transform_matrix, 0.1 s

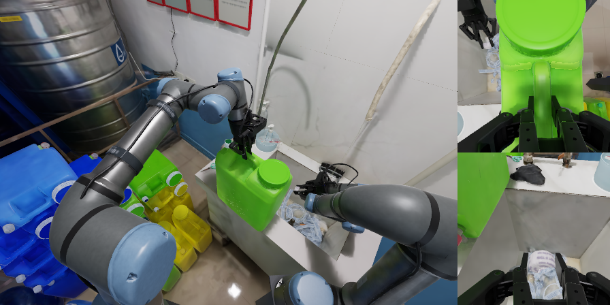R 438 -431 77, 47 60 -65, 79 -62 0, 36. L 432 -141 375, -19 -23 -95, -69 72 -3, 23. Camera -56 -39 939, 66 -4 -75, -5 -100 1
right matrix: 0.400 0.788 0.468 0.438 0.509 -0.616 0.601 -0.431 0.762 -0.002 -0.648 0.077; gripper: 0.036
left matrix: -0.699 -0.688 -0.193 0.432 -0.651 0.725 -0.226 -0.141 0.296 -0.032 -0.955 0.375; gripper: 0.023

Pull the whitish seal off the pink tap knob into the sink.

right matrix: 0.400 0.788 0.468 0.438 0.509 -0.616 0.601 -0.430 0.762 -0.002 -0.648 0.077; gripper: 0.005
left matrix: -0.699 -0.688 -0.194 0.432 -0.651 0.725 -0.226 -0.141 0.296 -0.032 -0.955 0.375; gripper: 0.004
